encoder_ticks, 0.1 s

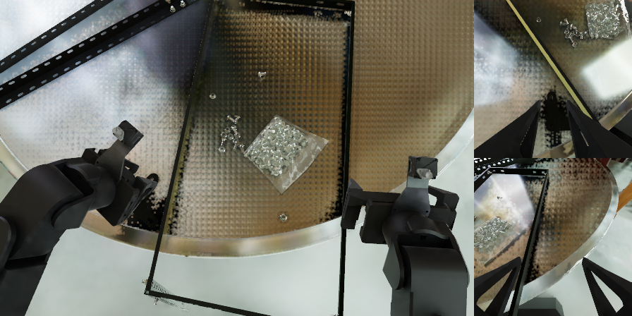R joints -2 4 -2 -107 -6 0 58, 449 -232 51, 79 0 -62, -1 -100 -2, 99. L joints 18 -22 -19 97 32 -17 -73, 453 149 42, 44 -35 -83, -62 -78 0, 42. Camera 264 -45 607, 38 7 -92, 6 -100 -5
2021,2096,2020,831,1984,2046,2705,99,2251,1803,1829,3155,2407,1860,1217,42

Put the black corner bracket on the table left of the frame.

2021,2096,2020,831,1984,2046,2705,99,2245,1788,1827,3130,2412,1836,1238,41
